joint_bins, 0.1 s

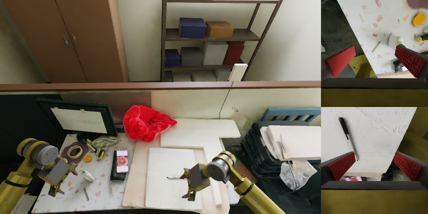R joints -93 95 -132 96 11 -84 -51, 326 -122 114, -2 37 -93, -100 -4 0, 83. L joints -84 -82 106 -115 -6 107 -91, 318 452 155, -2 0 -100, 95 -30 -2, 83. Torso joints 375. Base. Camera 67 4 983, 70 0 -72, 2 -100 2

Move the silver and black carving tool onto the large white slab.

128 128 128 128 128 128 128 255 128 128 128 128 128 128 128 255 128 132 127 128
